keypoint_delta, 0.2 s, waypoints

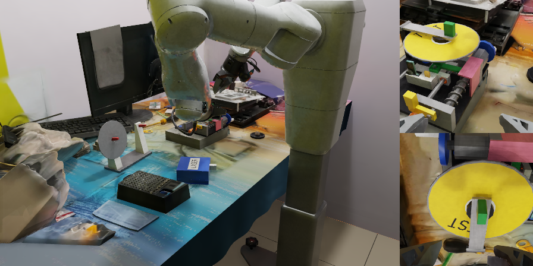R 66 337 1311, -40 86 30, -60 0 -80, 39. L 23 382 1134, 20 47 86, 97 0 -23, 49. Camera 522, 0 36 93, 100 1 0

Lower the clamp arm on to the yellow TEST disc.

done
